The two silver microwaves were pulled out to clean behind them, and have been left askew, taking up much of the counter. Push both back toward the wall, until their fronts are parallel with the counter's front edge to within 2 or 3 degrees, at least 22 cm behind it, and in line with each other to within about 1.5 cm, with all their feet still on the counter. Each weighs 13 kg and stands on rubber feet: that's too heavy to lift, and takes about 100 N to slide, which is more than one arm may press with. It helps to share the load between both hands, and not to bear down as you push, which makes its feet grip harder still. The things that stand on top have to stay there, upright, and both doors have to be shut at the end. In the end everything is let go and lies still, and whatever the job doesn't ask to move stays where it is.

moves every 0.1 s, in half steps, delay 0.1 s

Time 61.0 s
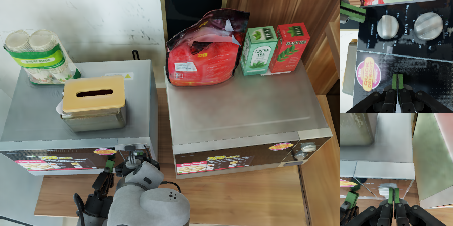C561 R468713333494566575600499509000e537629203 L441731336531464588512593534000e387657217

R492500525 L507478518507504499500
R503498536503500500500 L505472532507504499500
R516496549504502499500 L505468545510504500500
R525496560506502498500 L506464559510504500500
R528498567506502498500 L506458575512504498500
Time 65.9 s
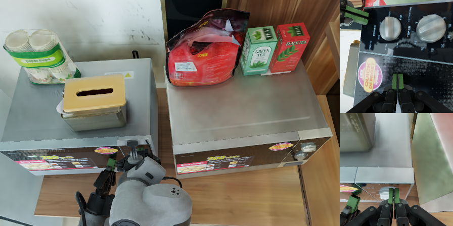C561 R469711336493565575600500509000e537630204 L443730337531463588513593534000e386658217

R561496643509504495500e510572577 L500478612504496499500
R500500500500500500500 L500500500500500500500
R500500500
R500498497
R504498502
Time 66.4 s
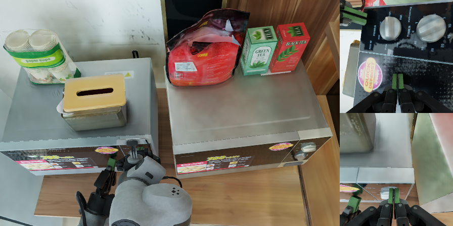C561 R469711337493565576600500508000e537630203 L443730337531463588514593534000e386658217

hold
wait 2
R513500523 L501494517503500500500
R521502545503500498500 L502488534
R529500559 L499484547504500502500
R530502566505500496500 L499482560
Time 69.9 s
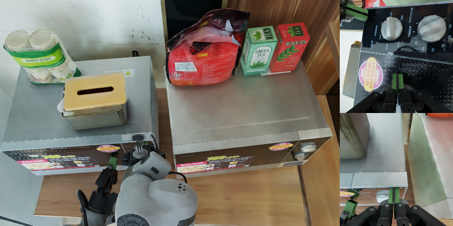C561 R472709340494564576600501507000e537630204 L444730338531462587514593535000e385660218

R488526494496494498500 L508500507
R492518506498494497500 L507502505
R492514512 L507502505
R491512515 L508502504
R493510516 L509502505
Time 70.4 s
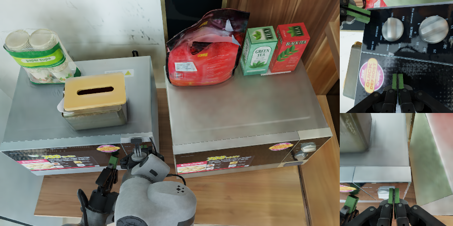C561 R471711338493565575600500509000e537631204 L445730338531462587514592535000e385660218

R489510519 L509502508
R489512522 L510502512
R501512533500498500500 L506498526
R509510544502502499500 L502494537501498502500
R520510553 L499492550
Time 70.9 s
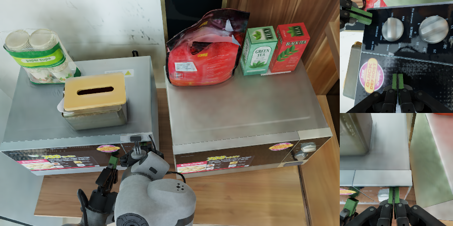C561 R471711340493565576600500509000e537631205 L445730338531462587514592535000e385660218

R527508568503504498500 L494488563
R528508577505504496500 L493486572503496500500
R532508585505506496500 L491482579
R534508591505506496500 L493482585
R538508598505506496500 L496482591503494500500
R538508602505504496500 L495482596503494500500
R542508607506504495500e502560560 L493482600503494500500e497524557
R543508611506504498500 L494482605503494500500
R543508614506504498500 L497482608503494500500
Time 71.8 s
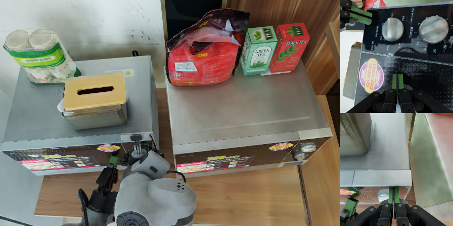C561 R471711341494565576600500509000e537632205 L445730339531462587514593535000e385660218

R545508617506502498500e505566567 L492480612504492499500e496530562
R542508623506502498500e505570570 L490482616504492499500
R547508632507502499500e507576576 L488480622504492499500e497532567
R549510635506502498500e507580579 L490480626504492499500e497534569
R549512632506502498500e507578579 L492480624506492501500e497534569
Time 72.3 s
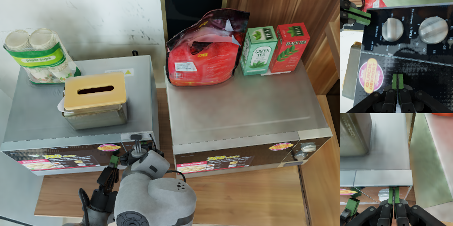C561 R471710341493565576600500509000e537632205 L446730339530463588515593534000e385660219

R547514632506502498500e507580579 L488474632507492502500e496534572
R547516632506502498500e507580579 L493474629507494502500e498532574
R547516632506502498500e507580579 L489474624507494502500e498530568
R500500500500500500500 L500500500500500500500
R500500500 L500500500
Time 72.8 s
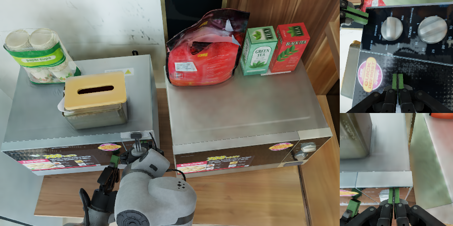C561 R471709342493565576600500509000e537632205 L445731339529463588515593534000e385661219

L498496504
L496494508
L498498504
hold
hold
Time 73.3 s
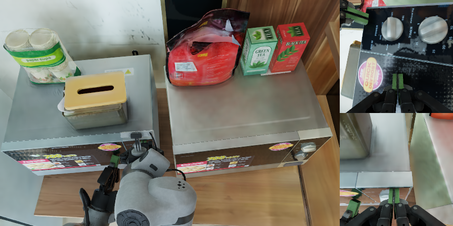C561 R471709342493565576600500509000e537632205 L445730340529463588515593534000e385661219

hold
R500520487497498500500 L502498503502502503500
R496538475496496498500 L505496506503504507500
R495538481 L507496505503504507500
R494528492 L508496507503504507500
R494514505 L508496507503504507500
R494508512 L509496505502504506500
R494508515 L509496505502504506500
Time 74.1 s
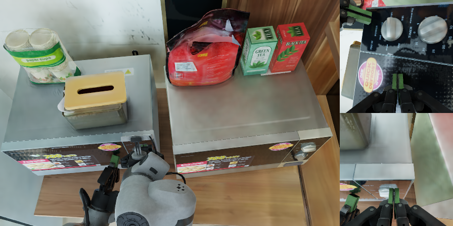C561 R471713340493566575600499509000e537632205 L445730340529463588514593535000e385661219

R493508516 L511496507502504506500
R492508519 L510496510502504506500
R492508522 L511496514502504506500
R503508533503498500500 L506492526504504505500
R515506544504500499500 L503488539504502505500
R523506554504502499500 L500484551507502505500
R526506561506502498500e500534536 L496480565507500505500
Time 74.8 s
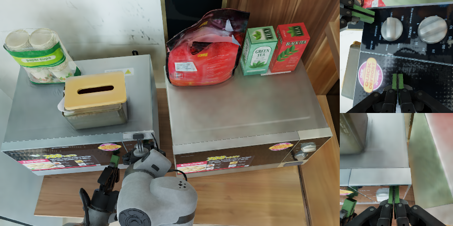C561 R473713342494566575600499508000e537633206 L445730340529463588514593535000e385661219

R527506568506502498500 L493478572507500505500
R528506577507504497500 L493476580508500504500
R531506583507504497500 L492476586507500502500
R534506591507504497500 L494474592507498502500
R538506595507502497500 L496474598507498502500
R539506600507502497500 L494474602507498502500
R540506604509502498500 L495474606507498502500
R539506607507502499500e505562560 L496474611507496502500e499526562
R536506612507502499500 L499474614507496502500
R540506617507502499500e505570567 L497474621507496502500e498530568
R539506620507500499500e507572569 L499474624506496501500
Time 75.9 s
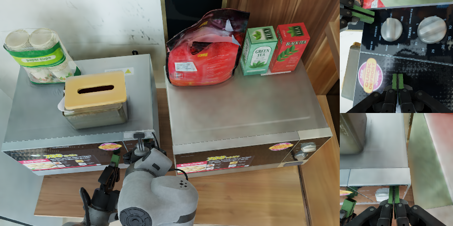C561 R473713342494566575600499508000e537633206 L446730340530463588513593535000e385661220

R541506628508500501500e508576573 L500472628507494499500e498534574
R537506626508500501500e506578575 L500474628507494499500
R532508623508502501500e505578573 L499472627507494499500e499534572
R525508608506500501500e504568566 L509476611506496501500e498530568
R520506599e503562562 L518480596507498502500e499528562
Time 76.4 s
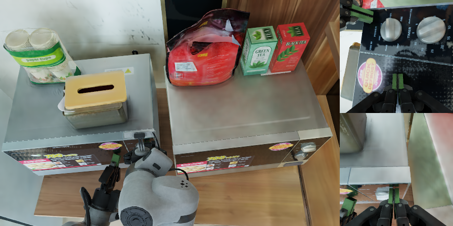C561 R473713342494566575600499509000e537633206 L446731340530463588514593534000e385661220

R500500500500500500500 L500500500500500500500
R500500500 L500500500
L494500499
L493500501
L494500499
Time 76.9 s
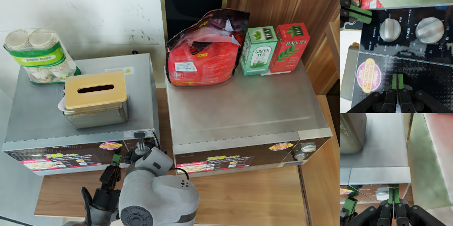C561 R474713343494566575600499509000e537633206 L447731341529463588514593534000e385662220

L494500499
L494500499
R505500522503500500500 L491492517501502502500
R510502541 L489482534504502502500
R517502553506500501500 L485478548
R523504564506502501500 L482476561506500501500
R526504571507502499500 L481472569
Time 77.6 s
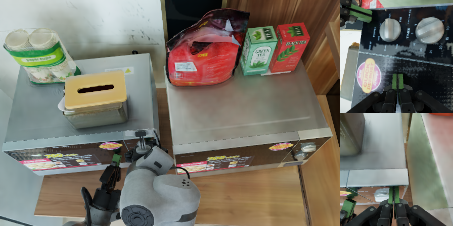C561 R474712343494566575600499508000e537633207 L447731341529463588514593534000e385662220

R531504580507502499500 L477470577506500501500
R533504586507502499500 L479470583506498501500
R535502592508502501500 L482470589506498501500
R536502597508502501500 L484470595506498501500
R538502602508502501500 L485468599507498499500
R539504607508502501500e505562560 L487468605507496499500e501520553
R539502612508502501500 L488468610507496499500
R537504614508500501500e506568565 L489468611507496499500
R535502618508500501500e505572567 L491468617507494499500e500526561
R538502624510500500500 L492468622507494499500
R537502626511500501500e508578573 L493468626506494498500e501530568
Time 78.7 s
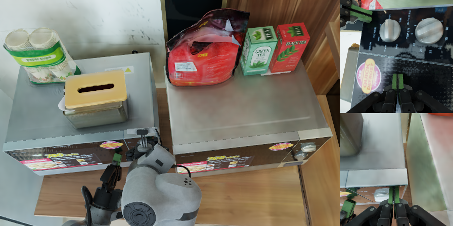C561 R475712344494566575600499508000e537633207 L447731342530464588513593534000e385662221

R536502625511500501500e508578573 L493466626506494498500e501530568
R537504626511500501500e508578573 L493466623507494499500e501530568
R525504611508500501500e505570567 L498464617507494499500e500526564
R519504597507498502500 L512468598508498501500e502522560
R500500500500500500500 L500500500500500500500
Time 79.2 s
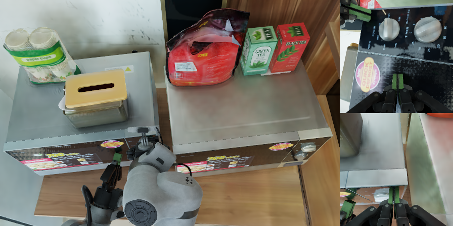C561 R476712345494566575600499509000e537634208 L447732342530464589513593533000e385662221

hold
L496494511
L498494510
L498496510
L498496510
R503502516503500500500 L496484527503502500500
R506506533506500501500 L492470545508502501500
R512504547506500501500 L488466558508500501500
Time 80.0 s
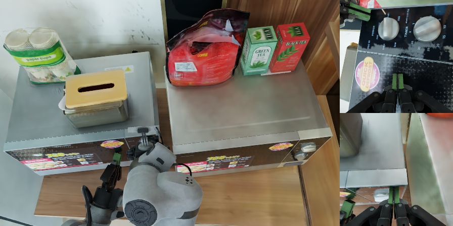C561 R476712345494566575600499509000e537634208 L447732342530464589513593533000e385662221

R519504559508502501500 L482462571510500500500
R524504568508502501500 L480460580510498500500
R529502574510502500500 L478456587510498500500
R532502582508502501500 L478456594510498500500
R534502591510502500500 L479456602510496500500
R535502595508502501500 L481456607510496500500
R536502599510502502500 L482454612512496498500e500522554
R537502607510502502500 L484456618512496498500
R539502612510502502500e507568563 L486454624512494498500e500526561
R538502618510500502500e508572568 L487452628512494498500e501530566
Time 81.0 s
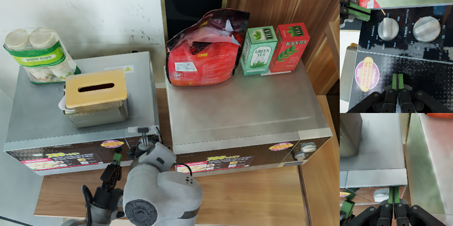C561 R476712346494566575600499509000e537634208 L447732342530465589513594533000e385662221

R500500500500500500500 L500500500500500500500
L500500500500500500500
L501496504
hold
L503502498
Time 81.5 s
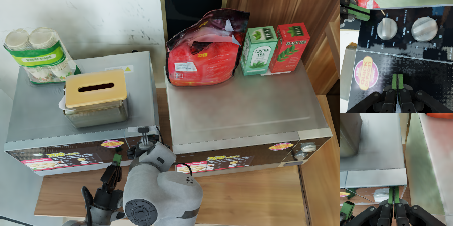C561 R476712346494566575600499509000e537634208 L447733342530465589513594532000e385662221

L503502498
R503502516503500500500 L501484520504502499500
R503504533504498502500 L497464541508502501500
R512504547506500501500 L491462553510500500500
R519502559508500501500 L488464561509498498500
R523502567508502501500 L484460569509498498500
R527502576510502500500 L480458577510498497500
R531502580510502500500 L479456583510496497500
R534502588510502500500 L482456589510496497500
R537502594508502501500 L484456595510496497500
R536502599510502502500 L483456601510496497500
R538502605510502502500e506562559 L484456605510494497500
R536502609510500502500 L486456611510494497500
R536502612510500502500e507570566 L487456615510494497500e501526558
R533502617510500502500e507574569 L488456620510494497500
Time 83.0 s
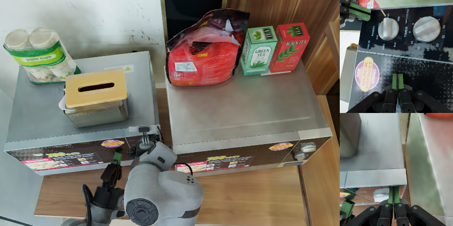C561 R476712346494566575600499509000e537634208 L447732343530465588513594533000e385663222

R534502619510500502500e507576569 L484452621510494497500e500526561
R533502617510500502500e507574569 L484452621510494497500e502526560
R526502610508500501500e506570565 L493458603510496500500e503522554
R522504598507498502500e506562559 L502462588510498500500e502518550
R516508587506498501500 L501456591511498501500e502516550
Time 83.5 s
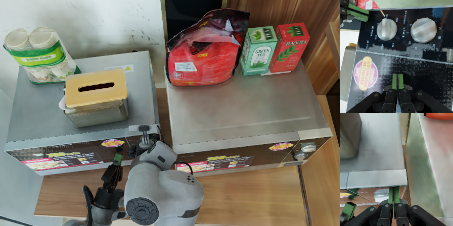C561 R476711347494566575600499509000e537634208 L447733343529465589514594532000e384663222

R513510577 L508462578510500502500
R510512567504498502500e503546546 L512468562508500501500e503510539
R505512560 L513470554507500502500e502508534
R503512554 L510472548507502502500
R503512554 L512468550508502504500e504504530
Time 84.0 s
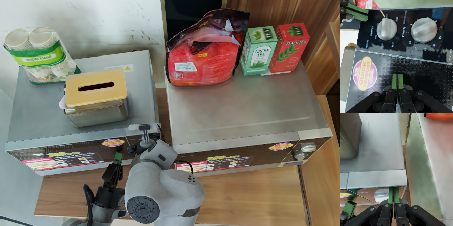C561 R476711347493566575600499509000e537634208 L448733343530465589514594532000e384664222

R503512549 L514470543508502504500
R500500500500500500500 L500500500500500500500
L500500500
R502500499
hold
R503504513503500500500 L497482518506500501500
R505510529 L493462536510500502500
R511508542506500501500 L486458550512498503500
R518508555507502499500 L482452563512498503500
R522508562508502501500 L478450572514496502500
R525508570510502500500 L474446580514496502500
R528508577508502501500 L475446587514496502500
R530508586508502501500 L477444593514494502500
R530508592508502501500e501556553 L478444600514494502500
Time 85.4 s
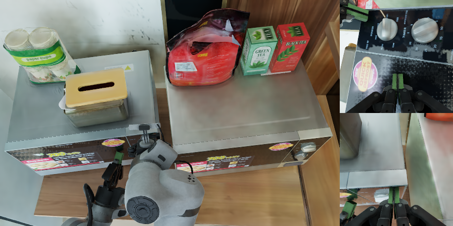C561 R476711347494566575600499509000e537634208 L448733344530465589514594532000e384664222

R528508596508502501500 L478444604514494502500
R527508601510502502500e503566562 L478444610514492499500e502520550
R525508608510500502500e501572566 L478444617514492499500
R522508608510500502500e501574566 L476444617514492499500
R521510606510500502500e501572566 L472444615514492499500e503520552
R511510591507500502500e499564560 L481452597513494500500
R507512579e498558552 L488454584513496500500e501514540
R503512577e498556552 L488458581511496501500
R497512567504498502500e499550547 L495458571511498501500e503510536
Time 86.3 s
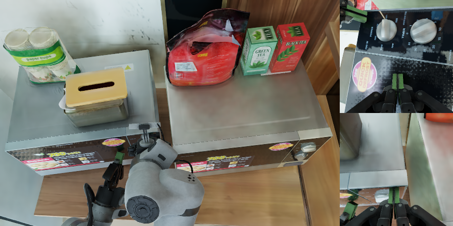C561 R476711347494566575600499509000e537634208 L448733344530465589514594532000e384664223

R493512565e498550545 L498462561511498501500e502508532
R491514559502498503500e498548545 L497464554510500502500
R489518547e498542540 L499460550512500503500e503502526
R488518546 L500464548511500504500
R488518540 L498466540510500502500
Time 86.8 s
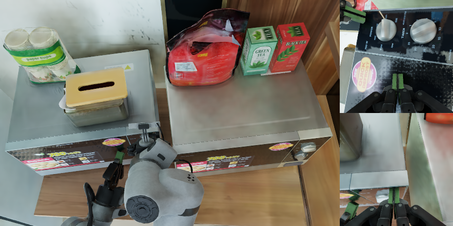C561 R476710348493565575600499509000e537634208 L449734344530466589514594532000e384664223

R490518536 L498468535510500502500
R491518530498498501500 L497468528510500502500
R490520526 L496470524510502502500
R492520525 L493470521510502502500
R493518523 L493470521510502502500
R493516523 L493470521510502502500
R494516525e502524524 L493470521510502502500
R494516525 L493470521510502502500
R500500500500500500500 L500500500500500500500
hold
L500500497
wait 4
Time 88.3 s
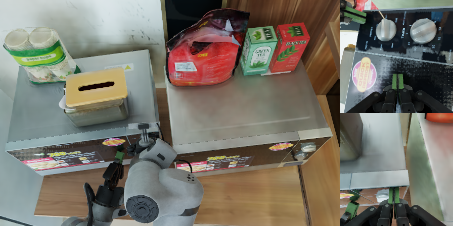C561 R476710348493566575600500509000e537634208 L449734344530466589514594532000e384664223

hold
hold
hold
hold
hold
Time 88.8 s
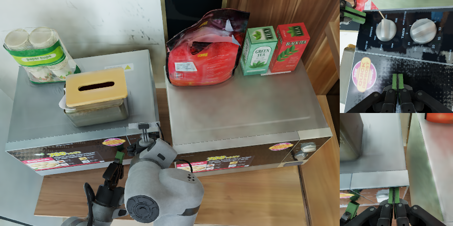C561 R476710348493566575600500509000e537634208 L449734344530466589514594532000e384664223

R493518488 L503484500500500503500
R487534474500498500500 L507468502502502506500
R488534482 L507468502502502506500
R488526492 L506470501502502506500
R494514505 L500476500
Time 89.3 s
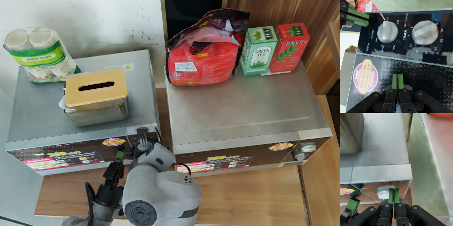C561 R475713346494566575600499510000e537634208 L450732344531465588514594532000e384664223

R496506511 L498480501
R496504514 L497482500
R494504515 L497482500
R494504518 L495482504
R493504521 L496482508
